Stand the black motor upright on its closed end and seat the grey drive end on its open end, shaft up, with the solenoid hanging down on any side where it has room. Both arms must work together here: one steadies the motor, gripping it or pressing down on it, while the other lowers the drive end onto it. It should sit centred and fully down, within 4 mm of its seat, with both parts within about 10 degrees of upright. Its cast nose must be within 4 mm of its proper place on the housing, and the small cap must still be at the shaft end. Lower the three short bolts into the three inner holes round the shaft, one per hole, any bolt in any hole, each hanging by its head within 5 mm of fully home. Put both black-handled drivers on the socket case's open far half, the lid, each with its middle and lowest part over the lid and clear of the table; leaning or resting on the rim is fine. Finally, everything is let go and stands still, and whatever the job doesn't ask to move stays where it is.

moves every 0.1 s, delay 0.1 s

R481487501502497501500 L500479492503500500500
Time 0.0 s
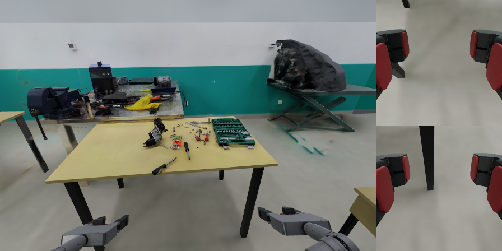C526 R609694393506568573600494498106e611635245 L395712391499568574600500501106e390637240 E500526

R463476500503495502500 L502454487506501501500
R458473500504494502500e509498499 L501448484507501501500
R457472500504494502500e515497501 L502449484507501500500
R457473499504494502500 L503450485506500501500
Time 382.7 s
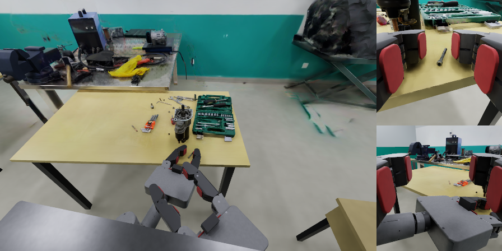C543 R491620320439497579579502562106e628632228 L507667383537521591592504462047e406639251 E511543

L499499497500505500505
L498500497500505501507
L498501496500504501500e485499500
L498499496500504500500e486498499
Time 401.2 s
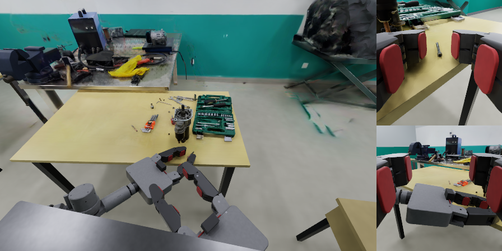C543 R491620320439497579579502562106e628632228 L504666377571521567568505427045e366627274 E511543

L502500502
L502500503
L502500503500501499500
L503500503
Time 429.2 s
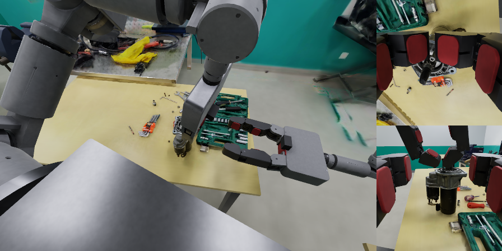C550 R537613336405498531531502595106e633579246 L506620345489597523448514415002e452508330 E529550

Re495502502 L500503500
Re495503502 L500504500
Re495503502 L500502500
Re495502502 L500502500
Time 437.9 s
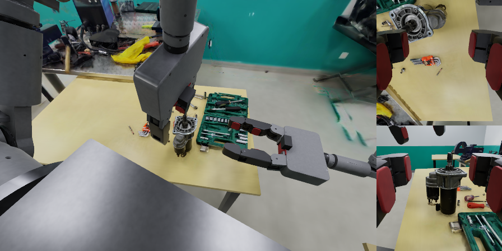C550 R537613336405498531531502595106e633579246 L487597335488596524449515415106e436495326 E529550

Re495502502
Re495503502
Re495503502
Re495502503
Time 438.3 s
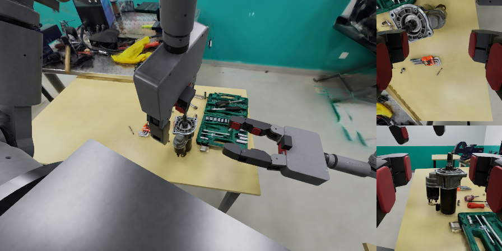C550 R537613336405498531531502595106e633579246 L487597335488596524449515415106e436495326 E529550

Re495502503
Re495503502
Re495503502
Re495502502
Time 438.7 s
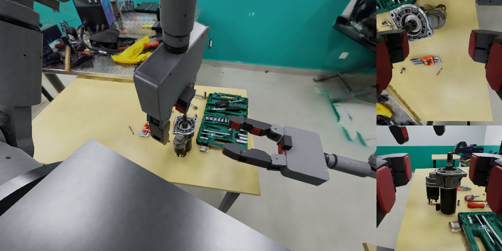C550 R537613336405498531531502595106e633579246 L487597335488596524449515415106e436495326 E529550

Re495502503
Re495503502
Re495503502
Re495502502
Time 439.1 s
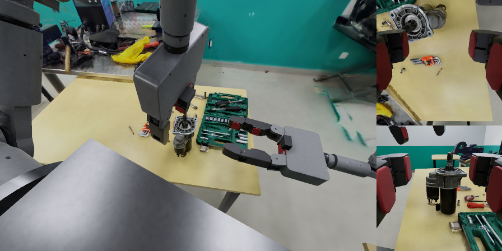C550 R537613336405498531531502595106e633579246 L487597335488596524449515415106e436495326 E529550

Re495502503
Re495503502
Re495503502
Re495502502
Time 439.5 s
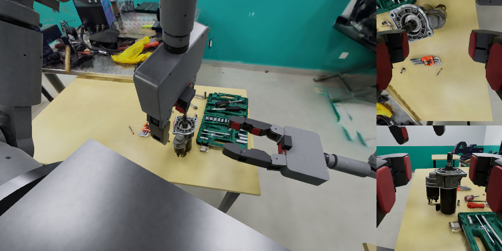C550 R537613336405497531531502595106e633579246 L487597335488596524449515415106e436495326 E529550

Re495502502
Re495503502
Re495503502
Re495502502
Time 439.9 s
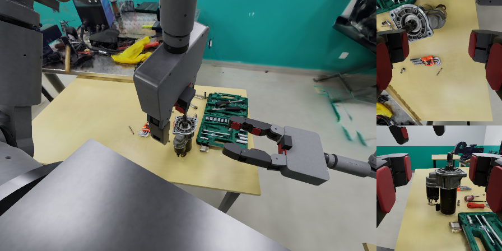C550 R537613336405498531531502595106e633579246 L487597335488596524449515415106e436495326 E529550

Re495502503
Re495502502
Re495503502
Re495503502
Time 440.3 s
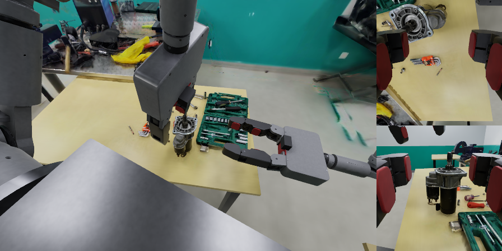C550 R537613336405498531531502595106e633579246 L487597335488596524449515415106e436495326 E529550

Re495502502
Re495502503
Re495503502
Re495503502
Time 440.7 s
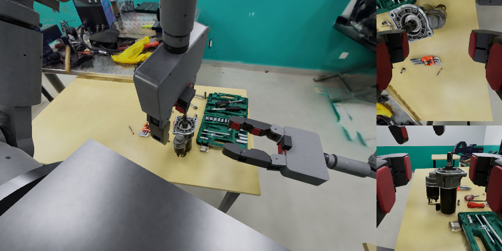C550 R537613336405498531531502595106e633579246 L487597335488596524449515415106e436495326 E529550

Re495502502
Re495502502
Re495503502
Re495503502
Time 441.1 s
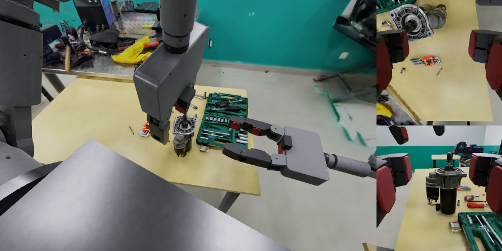C550 R537613336405498531531502595106e633579246 L487597335488596524449515415106e436495326 E529550

Re495502502
Re495502503
Re495503502
Re495503502
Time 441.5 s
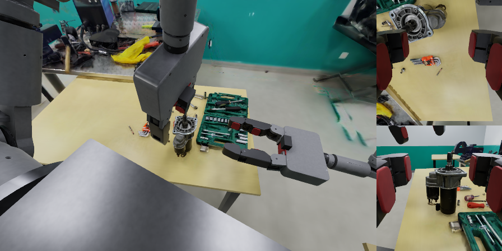C550 R537613336405498531531502595106e633579246 L487597335488596524449515415106e436495326 E529550

Re495502503
Re495502503
Re495503502
Re495503502
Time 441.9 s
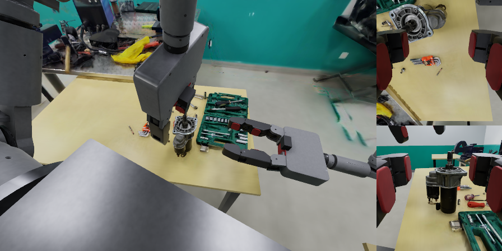C550 R537613336405498531531502595106e633580246 L487597335488596524449515415106e436495326 E529550

Re495502502
Re495502502
Re495503502
Re495503502
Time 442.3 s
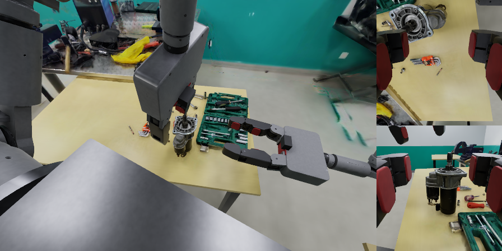C550 R537613336405498531531502595106e633579246 L487597335488596524449515415106e436495326 E529550

Re495502502
Re495502503
Re495503502
Re495503502
Re495502503
Re495502503
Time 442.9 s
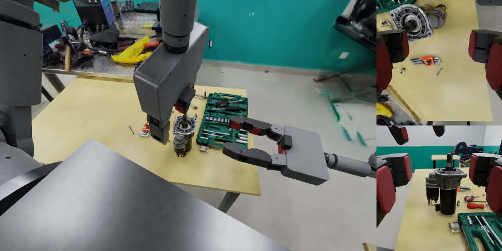C550 R537613336405497531531502595106e633579246 L487597335488596524449515415106e436495326 E529550

Re495503502
Re495503502
Re495502502
Re495502502
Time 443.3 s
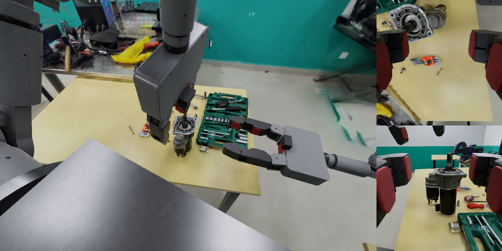C550 R537613336405497531531502595106e633579246 L487597335488596524449515415106e436495326 E529550

Re495503502
Re495503502
Re495502502
Re495502503
Re495502502
Re495503502
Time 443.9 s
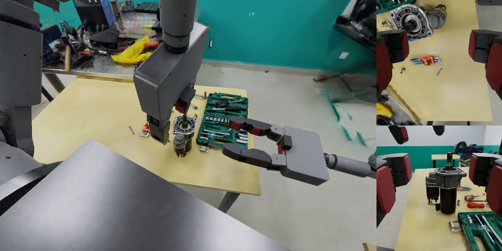C550 R537613336405498531531502595106e633579246 L487597335488596524449515415106e436495326 E529550

Re495503502
Re495502502
Re495502502
Re495502502
Re495503502
Re495503502
Re495502503
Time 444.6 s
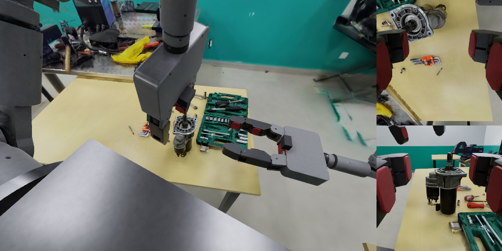C550 R537613336405498531531502595106e633579246 L487597335488596524449515415106e436495326 E529550

Re495502503
Re495503502
Re495503502
Re495502502
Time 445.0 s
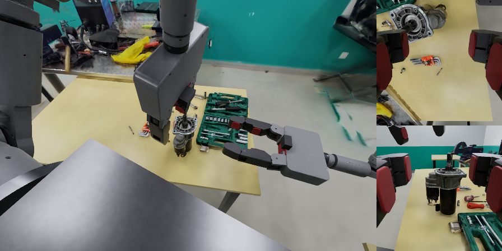C550 R537613336405497531531502595106e633579246 L487597335488596524449515415106e436495326 E529550

done
